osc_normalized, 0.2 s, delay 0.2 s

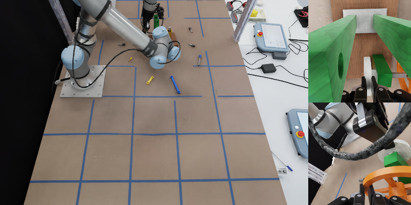R 345 -143 110, -65 68 -34, 66 28 -70, 10. L 369 -41 109, -21 -3 -98, 15 -99 0, 11. Camera 426 -1138 1018, 0 51 -86, 100 -1 0

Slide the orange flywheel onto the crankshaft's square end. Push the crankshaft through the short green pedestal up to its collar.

[-0.001, 0.004, -0.002, -0.010, 0.002, -0.005, 1.00, 0.000, 0.000, 0.000, 0.000, 0.000, 0.000, 1.00]
